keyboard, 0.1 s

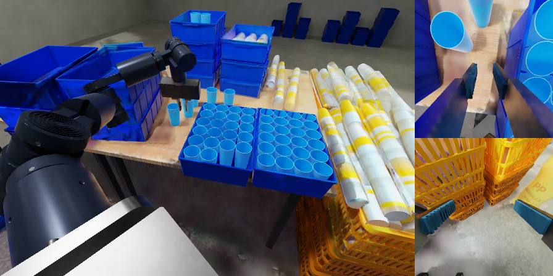R 700 700 5, 55 67 51, 67 2 -74, 92. L -108 498 780, 0 96 27, 99 3 -10, 24. Base. Head 48 41. Camera 645, 0 66 75, 100 0 0

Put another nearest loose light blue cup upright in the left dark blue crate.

L> a12 w22 e1
